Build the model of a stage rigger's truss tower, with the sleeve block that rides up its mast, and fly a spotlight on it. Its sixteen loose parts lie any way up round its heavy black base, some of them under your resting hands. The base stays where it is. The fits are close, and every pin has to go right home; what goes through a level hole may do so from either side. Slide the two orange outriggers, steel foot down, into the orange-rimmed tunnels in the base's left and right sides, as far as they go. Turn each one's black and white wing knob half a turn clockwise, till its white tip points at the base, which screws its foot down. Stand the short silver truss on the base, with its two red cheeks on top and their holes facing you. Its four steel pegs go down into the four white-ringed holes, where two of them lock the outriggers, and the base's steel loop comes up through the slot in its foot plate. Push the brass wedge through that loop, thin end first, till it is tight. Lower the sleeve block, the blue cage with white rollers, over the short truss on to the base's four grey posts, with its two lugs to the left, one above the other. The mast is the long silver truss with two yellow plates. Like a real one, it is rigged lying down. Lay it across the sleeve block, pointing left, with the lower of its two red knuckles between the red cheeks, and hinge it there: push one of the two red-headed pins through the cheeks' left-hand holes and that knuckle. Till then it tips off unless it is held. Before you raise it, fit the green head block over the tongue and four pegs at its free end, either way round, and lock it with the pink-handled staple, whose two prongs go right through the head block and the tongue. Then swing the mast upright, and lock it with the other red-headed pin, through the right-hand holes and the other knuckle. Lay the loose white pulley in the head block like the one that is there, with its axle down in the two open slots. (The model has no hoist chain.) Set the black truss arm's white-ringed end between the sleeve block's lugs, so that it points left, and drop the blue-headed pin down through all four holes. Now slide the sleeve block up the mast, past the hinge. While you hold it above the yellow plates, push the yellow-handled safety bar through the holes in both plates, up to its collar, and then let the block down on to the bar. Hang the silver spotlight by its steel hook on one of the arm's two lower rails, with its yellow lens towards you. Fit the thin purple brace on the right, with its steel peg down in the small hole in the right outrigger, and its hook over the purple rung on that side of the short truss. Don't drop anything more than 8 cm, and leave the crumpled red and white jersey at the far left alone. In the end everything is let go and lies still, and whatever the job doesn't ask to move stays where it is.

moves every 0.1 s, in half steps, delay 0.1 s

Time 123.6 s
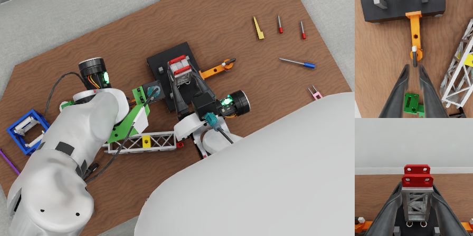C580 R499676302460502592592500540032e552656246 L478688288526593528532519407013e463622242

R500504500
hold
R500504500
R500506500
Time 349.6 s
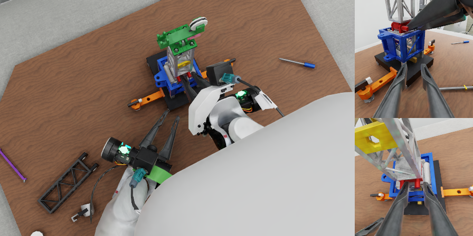C580 R503677300454548574589526538018e559658243 L496683282542500591591501458020e472654212

R500500500500500500494
hold
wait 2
R503496495
R506494492
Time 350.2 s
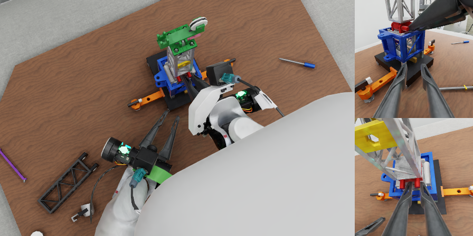C580 R503677299454548574589526538011e559658243 L496683282542500591591501458020e472654212

R507496490
R506496492
R504496491
R504498493
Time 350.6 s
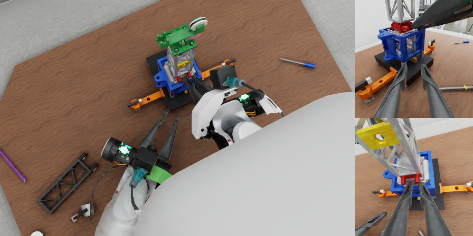C580 R504675298454548574589526538011e561658242 L496683282542500591591501458020e472654212

R505498494
R505498494
R504498493
R503498495
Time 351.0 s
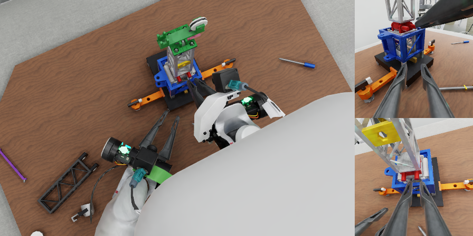C580 R505675296454548574589526538011e562658241 L496683282542500591591501458020e472654212

R503498495
R503498495
R504498495
R504498495
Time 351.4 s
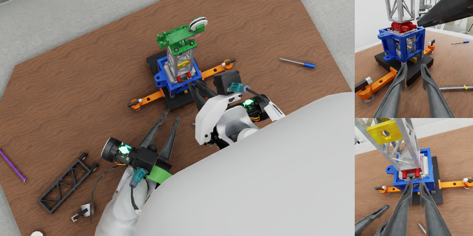C580 R506674295454548574589526538011e562658240 L496683282542500591591501458020e472654212

R503498495e495500487
R503498495e495500487
R503498495
R503498495
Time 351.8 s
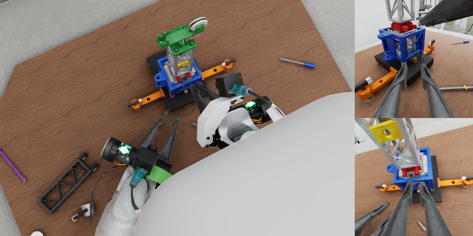C580 R506674295454548574589526538011e562658238 L496683282542500591591501458020e472654212

R502498496
hold
hold
hold
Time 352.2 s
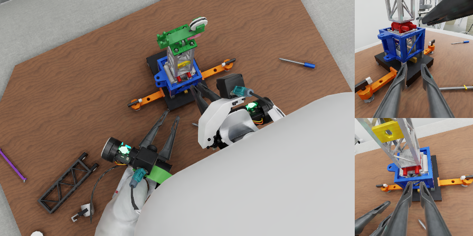C580 R506673294454548574589526538011e563658238 L496683282542500591591501458020e472654212

hold
R510496498501498498500 L491502491496496498517
R519494498503496499500 L485502481494492499517
R521494499504494497500 L480504477491490500509
R518494500503494499500 L480504477491492500500
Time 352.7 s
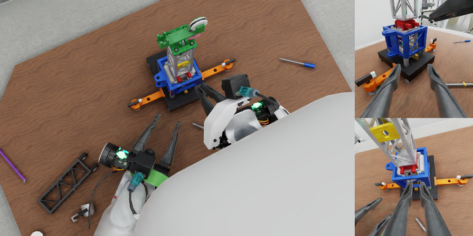C580 R509672294453548574588525540011e565658237 L494683280539502592592500461036e471654209

R515496501503496499500 L480504477491492500500
R515496501503496499500 L480502477491490500500
R514494503 L480502477494490499500
R514496503503496499500 L478504476494492499500
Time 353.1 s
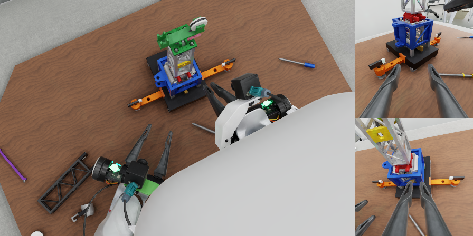C580 R512671294451547573587523543011e569658237 L491683275533508594594498467036e468653203

R515496501 L479504479491492500500
R511496501503496499500e506498492 L484502483493494501500
R513496502 L485502481494494499500
R517496502501496498500 L479502479493492501500
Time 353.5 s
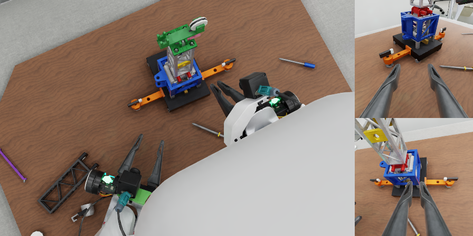C580 R515670294449546573586522546011e572657237 L487684271529512595596497471036e466652198

R517496502503494499500 L478504476493492501500
R517496502 L480504477491492500500
R519496503503496499500 L480502477491492500500
R518494504504496497500 L479502479494492499500
